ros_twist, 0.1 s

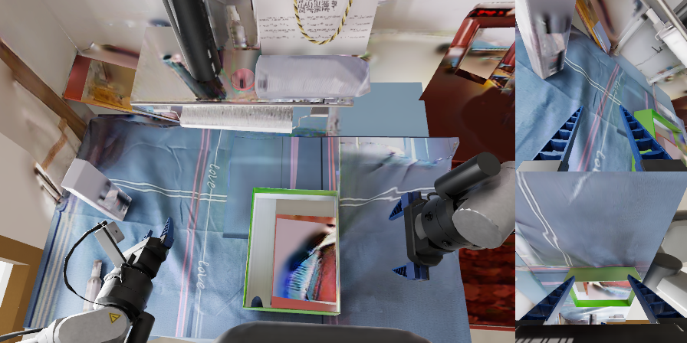R 325 -214 155, 1 25 -97, -100 2 -1, 100. L 350 293 107, 85 -2 -53, 31 -79 52, 65. Camera 144 -11 935, 39 10 -92, 5 -100 -8

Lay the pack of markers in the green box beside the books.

right_twist: {linear: {x: 0.000, y: 0.000, z: 0.000}, angular: {x: 0.00, y: 0.00, z: 0.00}}
right_gripper: {position: 0.101}
left_twist: {linear: {x: 0.007, y: 0.267, z: 0.027}, angular: {x: 0.94, y: -0.76, z: -0.63}}
left_gripper: {position: 0.065}
